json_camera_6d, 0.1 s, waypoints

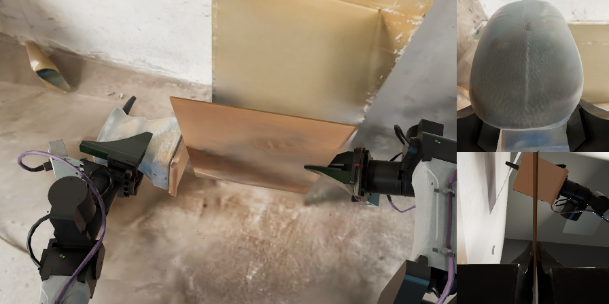R 143 25 849, -92 -6 38, -17 95 -25, 2. L -153 -8 896, 27 -79 55, 18 -52 -83, 64. Camera 1029, 0 -42 -91
{"right": {"position": [0.143, 0.025, 0.849], "rotation": [0.348, 0.292, 0.891, -0.169, 0.954, -0.247], "gripper": 0.002}, "left": {"position": [-0.153, -0.008, 0.896], "rotation": [-0.945, -0.326, -0.002, 0.182, -0.522, -0.833], "gripper": 0.064}}

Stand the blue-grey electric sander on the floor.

{"right": {"position": [0.144, 0.039, 0.875], "rotation": [0.397, 0.357, 0.846, -0.143, 0.934, -0.327], "gripper": 0.000}, "left": {"position": [-0.150, -0.021, 0.870], "rotation": [-0.945, -0.325, -0.025, 0.170, -0.426, -0.889], "gripper": 0.022}}
